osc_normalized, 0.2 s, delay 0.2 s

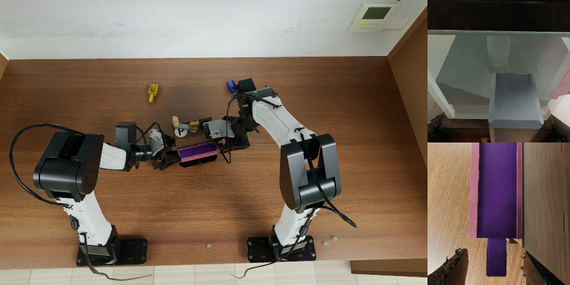R 307 -79 111, -11 50 -86, 97 23 1, 44. L 320 67 41, 21 -91 -36, -97 -23 0, 64. Camera -46 -36 878, 43 -2 -90, -2 -100 2

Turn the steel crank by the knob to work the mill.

[-0.001, -0.064, 0.150, -0.030, 0.010, -0.020, 0.05, 0.000, 0.000, 0.000, 0.000, 0.000, 0.000, 0.50]
